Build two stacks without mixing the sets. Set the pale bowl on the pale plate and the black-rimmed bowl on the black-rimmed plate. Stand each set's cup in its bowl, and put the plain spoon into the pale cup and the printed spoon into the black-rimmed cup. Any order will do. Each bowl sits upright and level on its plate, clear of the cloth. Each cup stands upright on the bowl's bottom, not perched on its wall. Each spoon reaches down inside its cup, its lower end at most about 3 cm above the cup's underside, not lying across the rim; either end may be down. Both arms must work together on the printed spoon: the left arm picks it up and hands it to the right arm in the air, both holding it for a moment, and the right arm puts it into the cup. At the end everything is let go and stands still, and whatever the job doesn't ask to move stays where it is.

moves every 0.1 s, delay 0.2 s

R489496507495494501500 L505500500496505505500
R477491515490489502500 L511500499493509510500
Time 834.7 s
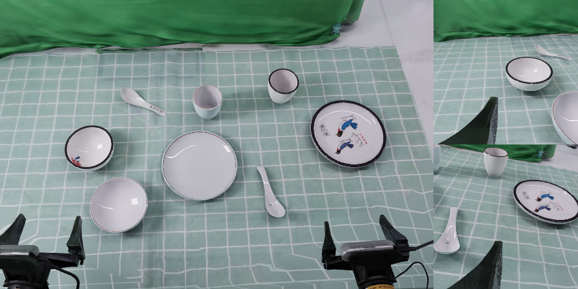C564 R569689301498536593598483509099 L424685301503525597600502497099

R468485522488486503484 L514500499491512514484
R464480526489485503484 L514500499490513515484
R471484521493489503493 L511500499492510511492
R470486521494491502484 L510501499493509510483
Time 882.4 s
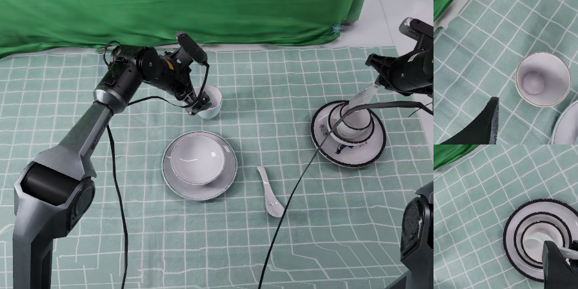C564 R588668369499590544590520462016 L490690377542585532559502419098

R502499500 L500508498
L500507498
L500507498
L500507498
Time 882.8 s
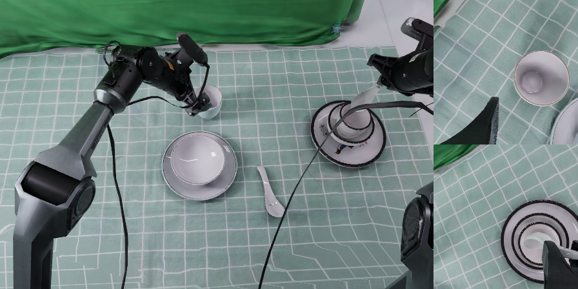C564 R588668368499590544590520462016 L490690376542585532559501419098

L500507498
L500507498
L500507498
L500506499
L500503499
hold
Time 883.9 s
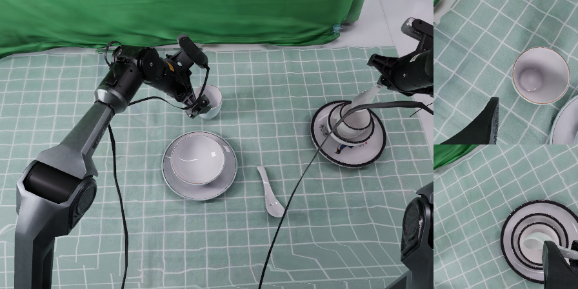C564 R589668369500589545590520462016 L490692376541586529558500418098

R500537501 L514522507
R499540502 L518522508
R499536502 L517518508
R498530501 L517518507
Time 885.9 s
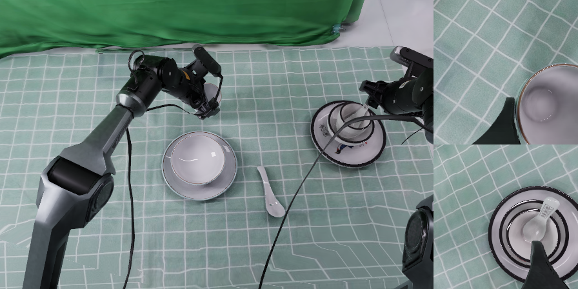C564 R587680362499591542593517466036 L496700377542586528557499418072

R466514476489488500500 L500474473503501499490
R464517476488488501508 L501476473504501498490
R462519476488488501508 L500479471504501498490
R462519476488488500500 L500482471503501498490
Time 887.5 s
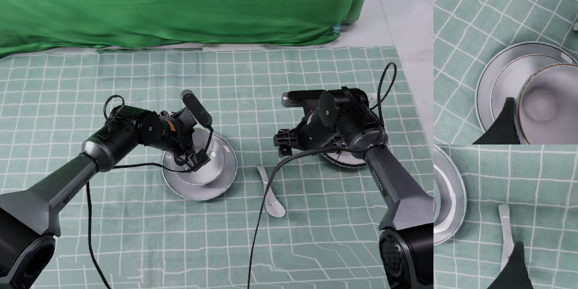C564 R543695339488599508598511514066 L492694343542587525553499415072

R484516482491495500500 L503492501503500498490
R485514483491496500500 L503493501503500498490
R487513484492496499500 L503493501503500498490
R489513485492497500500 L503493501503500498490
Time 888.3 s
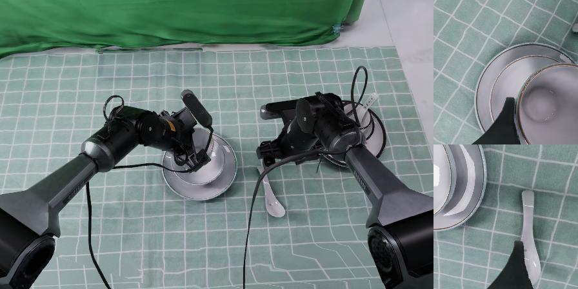C564 R536699335489599501597511522066 L492694342542587525552499415072

R494509487493498500500 L502492502503499498490
R496508489494499500500 L502492502503500498490
R497508489494500500500 L502492502503500499490
R497507490494500500500 L502492501503500499490
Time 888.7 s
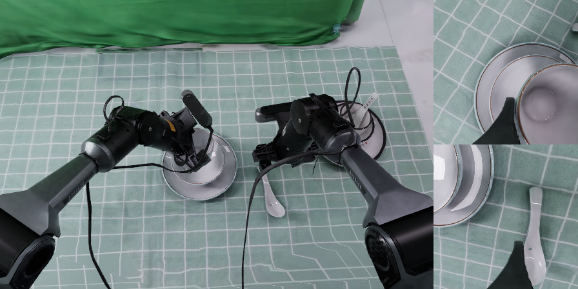C564 R535700334489599499597511523066 L492694342542587525553498415072

R497507490494500500500 L502492502503499498490
R497507490494500500500 L502492502503500499490
R497507490495500500500 L502492502503500499490
R497506491495500500500 L502492502503500499490
R498505492496500500500 L502492502503500499490
R498505492496500499500 L502492502503500499490
R498505492496500499500 L502492502503500499490
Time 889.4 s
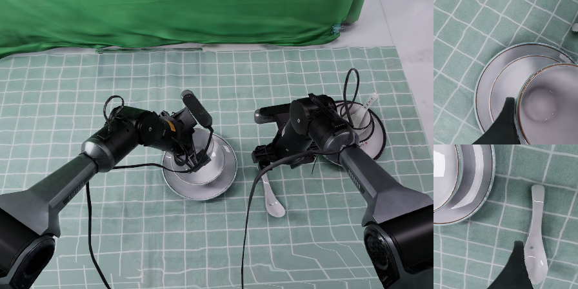C564 R535700333489599497597511523066 L492694342542587525553498415072

R498505493496500500500 L502492502503500499490
R499505493496500500500 L502492502503500499490
R499505494497500499500 L502494502503500499490
R499505494497500500500 L502496501
R500505494497500500500 L501498501
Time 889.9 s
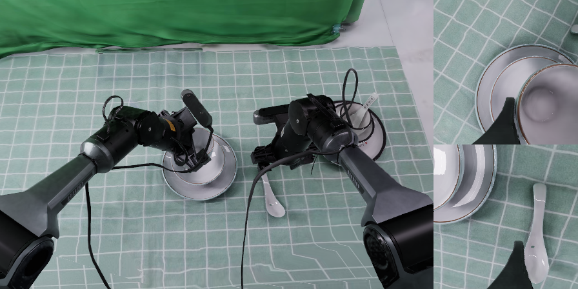C564 R534700333489599497597511524066 L492693343543586526552500415072

R500505494497500499500
R499505494497500499500
R499505494497500500500
R499505494497501500500
R500505494497500500500
R499505494497500500500
R497517496497500499470 L498516499498499499490
R494529499497500499470 L496531497495499498490
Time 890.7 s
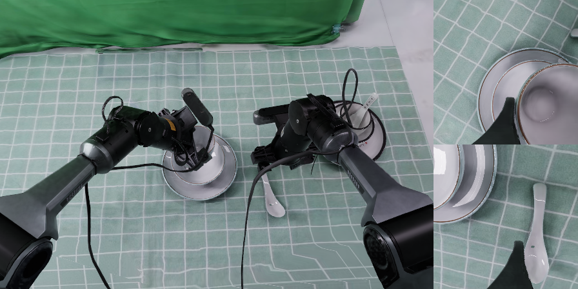C564 R534700333489599497596511524066 L493692343543586527552501415072

R495531500497500500484 L496533497495500498490
R493536501 L496531499496500498490
R492540500498500500500 L496526501497499499490
R493537499 L496521502
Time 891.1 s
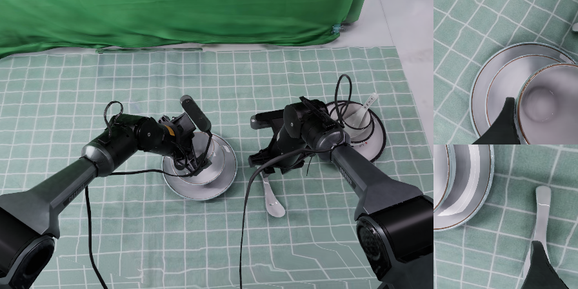C564 R534708334490599495597511524037 L492699342545585525552497415072

R493536497 L497518501
R494534496 L497516501
R495527496 L497513500
R496519496 L497510500
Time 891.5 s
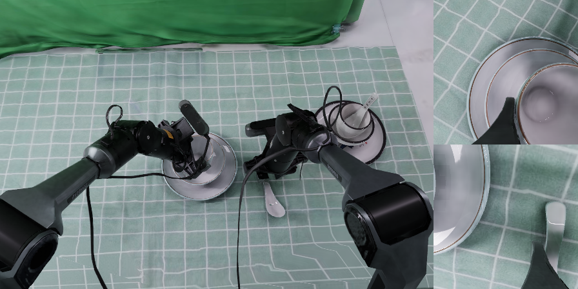C564 R532719334490599494597511523037 L492703342546585525553496415072

R497511496498500500495 L497509499498500501527
R497510496498500500495 L497509499497500501527
R498510495498500500493 L497509498497500501518
R498510495497500500495 L496508498497500501500
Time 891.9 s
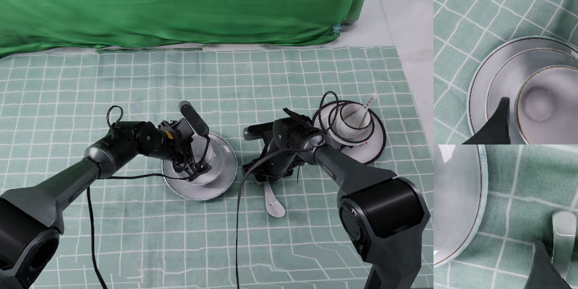C564 R532722334490599495597511523032 L492703343546585526553497415096

R498510495497500500471 L489495494497500501500
R498510494497500500473 L483483490497500501500
R498510494497500500487 L478475487497500501500
R498509494497500500487 L476475489500498501500
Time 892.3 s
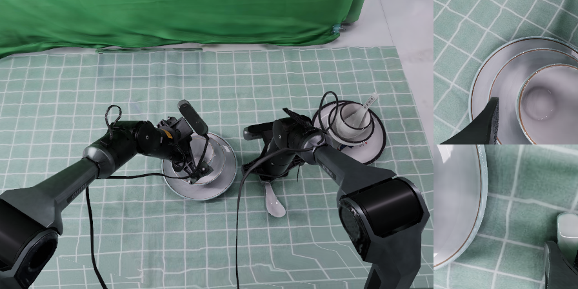C564 R531722335490599495597511524014 L491700342547584526553497415098

R498509494497500500487 L475478491502495500500
R498493497 L471480497504493499500
R498477500498500500490 L468481502505491499500
R494471502506499503490 L466481507506490499500
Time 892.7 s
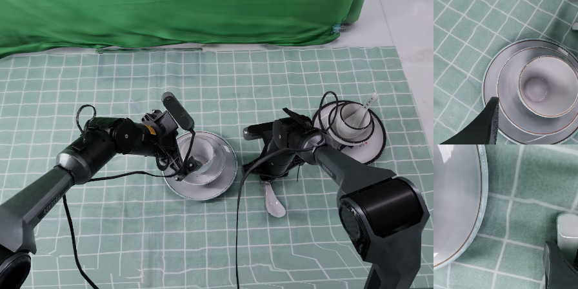C564 R531722335490599495597511524014 L484688340547582533557500418098

R490468503513498506490 L466480508507490499500
R484469504518498508490 L466480508507490499500
R479472506520497509490 L466480508507490498500
R474471508521497510490 L466481508506490498500
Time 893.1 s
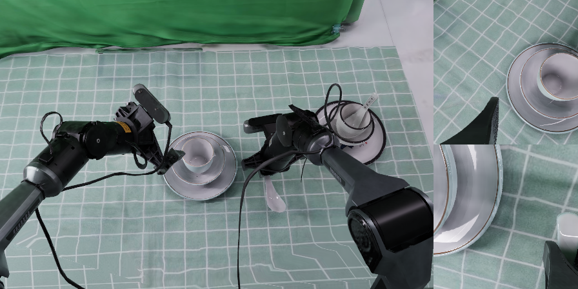C564 R529712336485599506595513527014 L474679343545577546565507425098

R473470509522497510490 L466481509506491499500
R471469510522497510490 L467480508507491499500
R471468510522497510490 L467480508507491499500
R471467510522497511490 L467480508507491499500
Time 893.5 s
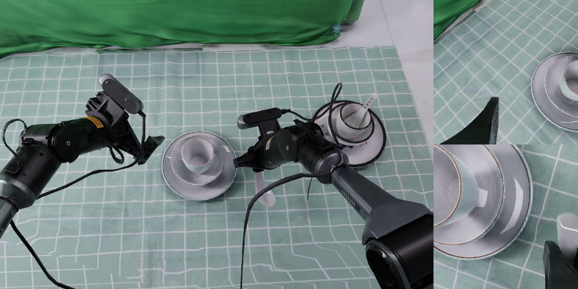C564 R521702340474592528593516534014 L463669346541570558574512434098

R471466510522497511490 L467480508507491499500
R471466510522497511490 L478489505504494499500
R471466510522497511490 L489498502501497499500
R471465510522497511490 L496505500
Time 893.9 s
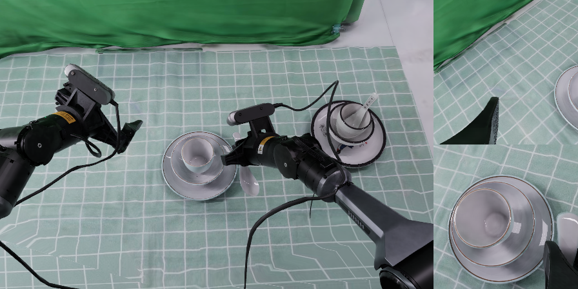C564 R511691343462579548589517542014 L453661349535563569580517443098

R471465510522497511490 L499507500
R471466510522497511490 L499508500
R473468509522497511490 L499507500
R481477506516498508490 L499507500
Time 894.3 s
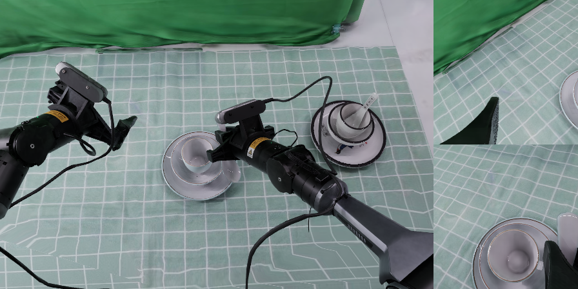C564 R502681347451560563585517549014 L453660349535562570581517444098

R483482505514499507490 L499508500
R483486504513499506490 L499508500
R484489504513499505490 L498508500
R488492503510499504490 L498508500
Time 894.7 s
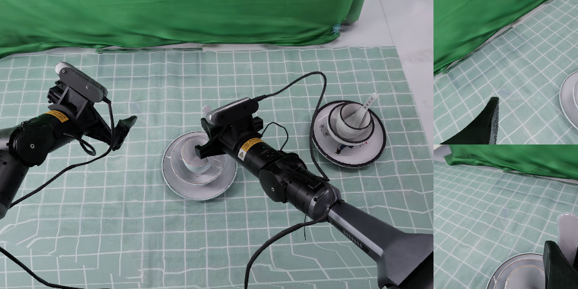C564 R495673349445543571583515554014 L453660349535562570581517444098

R489495502508499504490 L499508500
R490497502508499504490 L499508500
R490498501508499504490 L499508500
R490498501507500504490 L498508500
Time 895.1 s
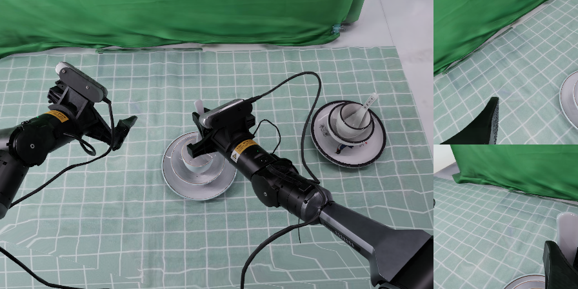C564 R492670350443533575582513556014 L453660349535562570581517444098

R490498501507500503490 L499508500
R490497501507499503490 L499507500
R494499501505500502490 L499506500
R497500500503500502490 L499506500
